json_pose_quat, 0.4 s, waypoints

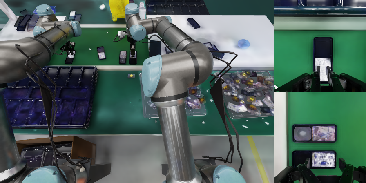R 771 24 22, 0 0 -100, 100 0 0, 76. L 774 484 13, 0 0 -100, 0 100 0, 19. Camera 75 2 741, 46 -1 -89, 0 -100 1
{"right": {"position": [0.771, 0.024, 0.022], "rotation": [0.000, 0.708, 0.706, 0.000], "gripper": 0.076}, "left": {"position": [0.774, 0.484, 0.013], "rotation": [0.001, 0.002, 1.000, 0.002], "gripper": 0.019}}

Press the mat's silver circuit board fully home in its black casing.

{"right": {"gripper": 0.072}, "left": {"position": [0.774, 0.483, 0.011]}}
